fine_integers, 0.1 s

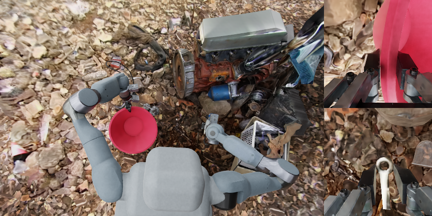R 407 -260 253, 41 -6 -91, -13 -99 0, 24. L 481 256 259, -21 -6 -97, -95 -24 22, 16. Camera 1 34 1577, 36 0 -93, 4 -100 1
40703,-25975,25328,30330,-1950,6651,2409,48095,25643,25927,23278,-18141,-1935,1649

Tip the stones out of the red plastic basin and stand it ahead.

40719,-25983,25337,30331,-1946,6653,0,45802,23386,23907,23438,-16188,-2646,0
